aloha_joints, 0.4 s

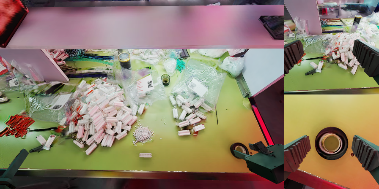R joints -98 63 84 -108 24 70 8, 406 -337 48, 39 15 -91, 36 -93 0, 69. L joints 117 97 -90 -121 27 28 -23, 356 465 262, 92 -2 -38, -2 -100 -2, 80. Camera 324 83 658, 50 2 -87, 2 -100 -2
[2.042, 1.690, -1.574, -2.110, 0.464, 0.487, -0.393, 1.00, -1.703, 1.097, 1.473, -1.880, 0.412, 1.229, 0.139, 0.86]

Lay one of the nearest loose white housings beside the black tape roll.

[2.042, 1.690, -1.574, -2.110, 0.464, 0.487, -0.393, 1.00, -1.451, 1.328, 1.481, -1.579, 0.236, 1.290, 0.061, 0.85]
